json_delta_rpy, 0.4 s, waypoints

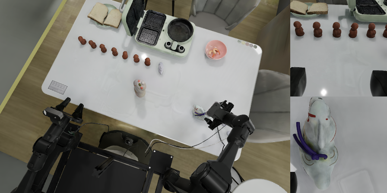R 384 -379 130, 27 22 -94, 92 -33 19, 83. L 181 287 201, 95 -3 -31, -3 -100 0, 55. Camera 177 -74 944, 20 7 -98, 34 -94 0

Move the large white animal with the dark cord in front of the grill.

{"right": {"position": {"x": -10.9, "y": 6.7, "z": -6.0}, "rotation": {"roll": 2.4, "pitch": 3.2, "yaw": 1.3}, "grip": 1.00}, "left": {"rotation": {"roll": -0.2, "pitch": 0.1, "yaw": 0.2}, "grip": 0.67}}
